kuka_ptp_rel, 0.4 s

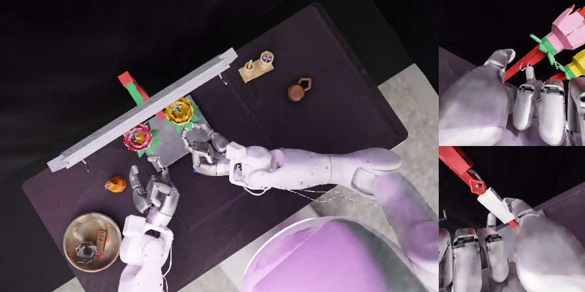R joints 38 -24 31 94 89 -2 17, 522 17 170, 98 -1 19, -5 -98 17, 23, tips -49 -78 194, -47 -111 196, -27 -77 97, -7 -80 91, 11 -88 81. L joints 39 -62 35 106 115 -10 -16, 506 172 242, 97 -10 21, -10 -99 0, 33, tips -50 74 194, -48 115 194, -27 77 97, -6 80 92, 12 87 83. Camera 379 24 1045, 6 -5 -100, -58 -81 0

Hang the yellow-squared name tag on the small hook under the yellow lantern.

R: PTP_REL {A1 0.43, A2 0.39, A3 0.07, A4 -1.42, A5 0.11, A6 -0.22, A7 -0.90}
R: GRIP(4.8)
L: GRIP(36.1)
